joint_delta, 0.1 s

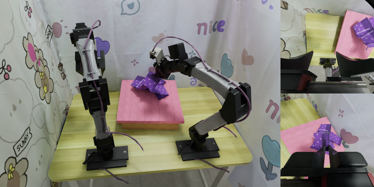R joints 28 63 65 -32 -12 -27, 292 -55 274, 65 57 -49, 75 -59 31, 12. L joints 12 85 111 -87 6 9, 274 275 314, 49 0 -87, 2 -100 1, 87. Camera -524 125 841, 76 -8 -65, -11 -99 0

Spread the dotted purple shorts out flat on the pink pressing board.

R456519597457405220488 L479475475524486509469
